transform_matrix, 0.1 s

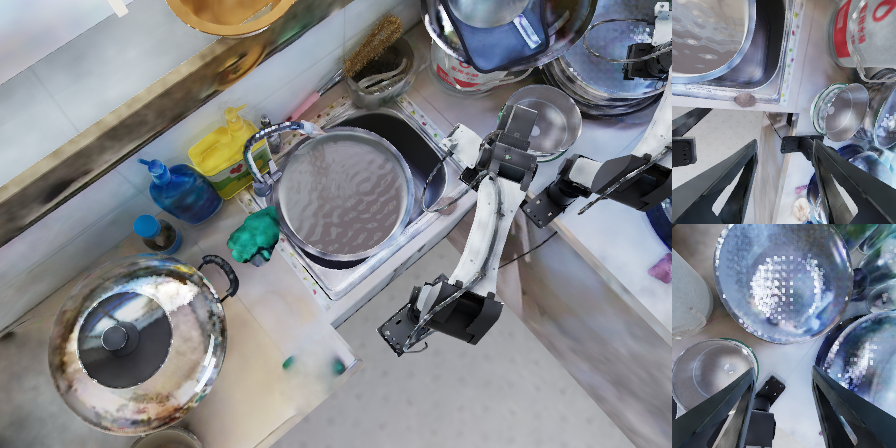R 94 -414 269, 19 -38 -91, -73 -67 12, 59. L 149 -28 229, 20 -34 -92, 18 -91 37, 60. Camera 47 451 1167, 21 -17 -96, -63 -77 0
right matrix: 0.655 -0.730 0.194 0.094 -0.637 -0.672 -0.377 -0.414 0.406 0.124 -0.906 0.269; gripper: 0.059
left matrix: 0.964 0.180 0.196 0.149 0.239 -0.910 -0.339 -0.028 0.117 0.374 -0.920 0.229; gripper: 0.060

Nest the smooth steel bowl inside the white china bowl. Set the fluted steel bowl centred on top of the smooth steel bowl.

right matrix: 0.655 -0.730 0.194 0.094 -0.637 -0.672 -0.379 -0.414 0.407 0.124 -0.905 0.269; gripper: 0.060
left matrix: 0.963 0.163 0.216 0.152 0.228 -0.917 -0.327 -0.018 0.145 0.364 -0.920 0.231
